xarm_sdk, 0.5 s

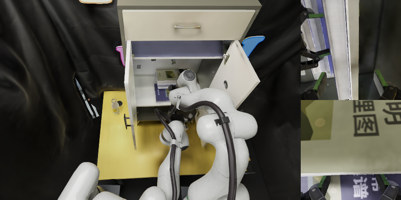R 701 -206 370, 38 2 -92, 8 -100 1, 91. L 596 -158 332, 98 15 -14, -14 -1 -99, 91. Camera -88 11 1443, 54 -1 -84, 2 -100 3
right.set_servo_cartesian([701.3, -205.9, 369.6, 179.6, -22.4, 4.5])
right.set_gripper_position(848)
left.set_servo_cartesian([596.3, -157.9, 331.9, -97.8, 0.6, -81.2])
left.set_gripper_position(850)

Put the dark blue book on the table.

right.set_servo_cartesian([729.1, -204.6, 400.3, 180.2, -24.3, 3.5])
right.set_gripper_position(850)
left.set_servo_cartesian([633.9, -163.3, 330.0, -98.2, -0.2, -81.2])
